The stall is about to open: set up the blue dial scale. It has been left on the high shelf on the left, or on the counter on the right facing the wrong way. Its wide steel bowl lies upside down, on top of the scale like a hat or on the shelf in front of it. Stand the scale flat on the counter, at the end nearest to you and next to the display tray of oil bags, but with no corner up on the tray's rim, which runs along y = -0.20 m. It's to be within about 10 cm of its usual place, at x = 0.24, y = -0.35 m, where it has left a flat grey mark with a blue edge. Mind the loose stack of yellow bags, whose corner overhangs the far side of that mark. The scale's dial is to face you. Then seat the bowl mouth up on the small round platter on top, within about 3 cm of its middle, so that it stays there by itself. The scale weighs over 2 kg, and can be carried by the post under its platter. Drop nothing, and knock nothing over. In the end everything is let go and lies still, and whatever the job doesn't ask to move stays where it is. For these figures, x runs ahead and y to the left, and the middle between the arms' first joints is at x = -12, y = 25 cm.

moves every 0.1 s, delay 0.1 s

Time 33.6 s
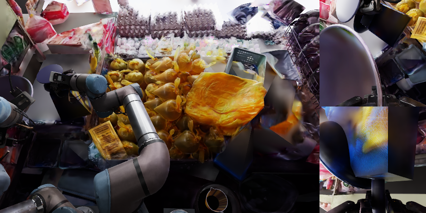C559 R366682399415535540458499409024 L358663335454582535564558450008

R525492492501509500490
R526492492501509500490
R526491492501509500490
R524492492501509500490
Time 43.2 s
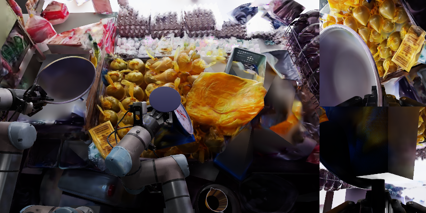C559 R500668351545535582412500548024 L378673362528582550460557428008

R526498490500509500490 L514502502499509499492
R526498490500509499490 L514502502499509499492
R527498490500509499490 L514502502499509499492
R526499490500508499490 L513502502500508500492
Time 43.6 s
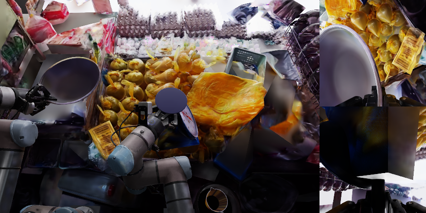C559 R506668349551535579416500554024 L381673363532582547455557431008

R526499490500508500490 L513502502500508500492
R526499490500508500490 L513502503500508500492
R526499490500508500490 L514502503500509500492
R526499491500509500490 L514502503500509500492
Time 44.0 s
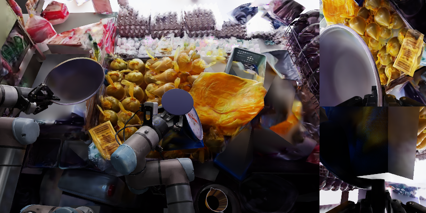C559 R511668347555535576419500559024 L384674364535582545451557434008

R526499491500509500490 L515502503500509500492
R526498491500509500490 L515503503500509500492
R526498490500508500490 L515503503500509500492
R526498490500508500490 L514503503500508499492
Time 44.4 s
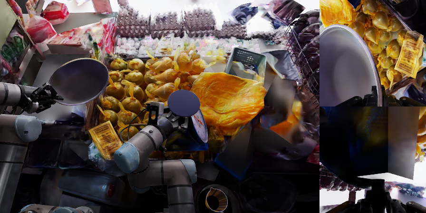C559 R518668346561535572424500565024 L387675365539582542445557439008

R526498490500508499490 L514502503500508499492
R525499491500508499490 L514502503500508499492
R526499491500508499490 L514502503500508500492
R526499491500508500490 L515502503500509500492
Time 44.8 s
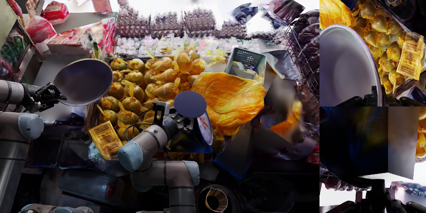C559 R524667344565535568428500569024 L390676366542582539441557443008

R526499491500508500490 L515502504499509500492
R526499491500508500490 L515502504499509500492
R526500491500508500490 L515502504499509500492
R525499491500508500490 L515502504500508500492
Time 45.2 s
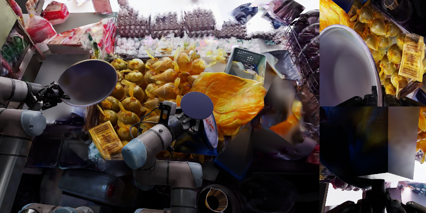C559 R530667342569535564432500573024 L394676367544582536437557447008

R525499491500508500490 L515502504500508500492
R525499492500508500490 L515502504500508500492
R526499492500508500490 L515502504500509499492
R526499492500508500490 L516503504500509499492
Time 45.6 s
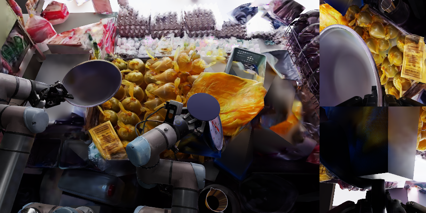C559 R535667341572535560436500577024 L397677368546582533434557451008

R526499491500508499490 L516503504500509499492
R526499491500508499490 L516503504500509500492
R526499491500507499490 L516502504500509500492
R525499492500507500490 L516502504500508500492
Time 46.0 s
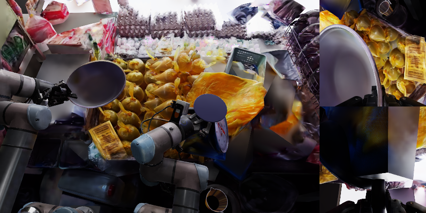C559 R540667339576535556441500581024 L400678369549582530431557456008

R525499492500507500490 L516502504500508500492
R525499492500507500490 L516502505499508500492
R526499492500508500490 L517502505499509500492
R526498492500508500490 L517502505499509500492
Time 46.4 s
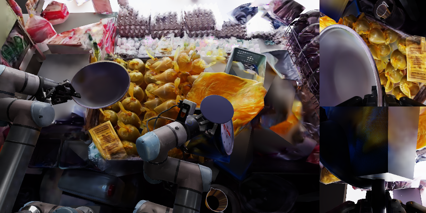C559 R546668338578535551445500584024 L404678370551582526428557461008

R526498492500508500490 L517502505500509500492
R526497492501508499490 L517502505500509499492
R526497492501508499490 L517502505500509499492
R525497492501508499490 L516502504500508499492
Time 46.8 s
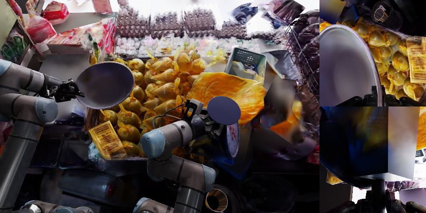C559 R552668337581535547450500587024 L408679372552582522425557466008

R525498492500508499490 L517502504500508500492
R525498492500508500490 L517503505500508500492
R526497491500508500490 L518503505500508500492
R526497491500508500490 L518503505500509500492
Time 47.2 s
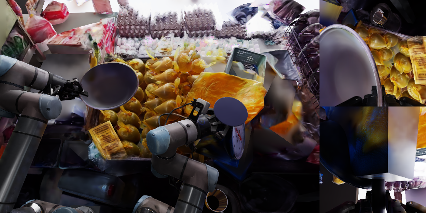C559 R559668335584535541456500590024 L412680373554582518423557472008

R526497491500507500490 L518502505499509500492
R526498492500507500490 L518502505499509500492
R526497492500507499490 L518502505499509500492
R525497492501507499490 L518502505500508500492
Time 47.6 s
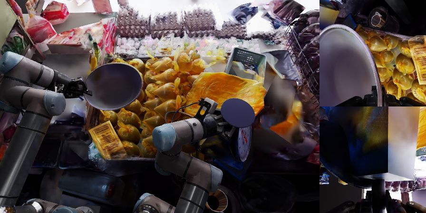C559 R565668334586535536461500592024 L416680375555582514421557478008

R525497492501508499490 L518502505500508499492
R525497492501508499490 L518502505500508499492
R525497491500508500490 L518502505500508499492
R525497491500508500490 L519502505500509500492
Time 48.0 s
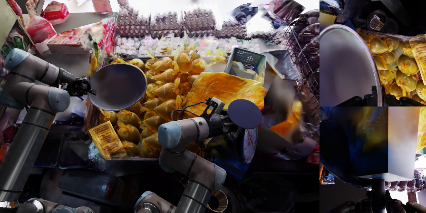C559 R570668332588535532466500594024 L420681376556582511420557483008

R525497491500508500490 L519503506500509500492
R525498491500508500490 L519503506499509500492
R526498491500508499490 L519503506499509500492
R525497491500508499490 L519502505499508500492
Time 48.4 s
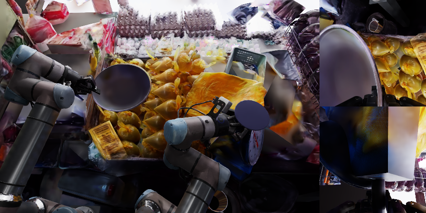C559 R575668331590535527471500596024 L424682377557582507419557489008

R525497491500508499490 L519502505500508500492
R525497491500508499490 L520502505500508500492
R525497491501508500490 L520502505500509500492
R525497491501508500490 L520502505500509500492
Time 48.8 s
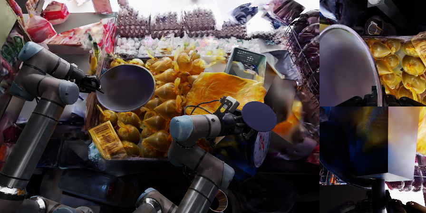C559 R581668329591535521477501597024 L428683379557582503418557494008

R525497491501508500490 L520502505500509500492
R526497491500508499490 L520503505499509499492
R526497491500508499490 L520503505499508499492
R525497491500507499490 L520503505499508499492
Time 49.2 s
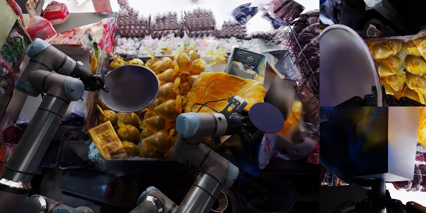C559 R587668328592535516483500599024 L433683380557582499418557500008

R519497493500506499490 L515502504500506500492
R518498493500506499490 L515501504500506500492
R516498494500505500490 L514501504500506500492
R516499494500505500490 L514501504500506500492
